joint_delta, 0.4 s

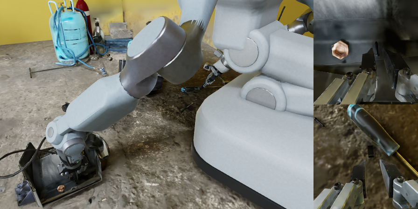R joints -94 63 25 94 13 -22 -11, 293 -278 42, 54 18 -82, 32 -95 0, 21. L joints 84 -37 -27 -59 -26 16 34, 265 591 25, 34 -9 -94, -26 -96 0, 14. Camera -345 839 690, 57 -64 -52, -75 -66 0

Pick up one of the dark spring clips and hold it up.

R531510483460492511499500 L500500500500500500500501
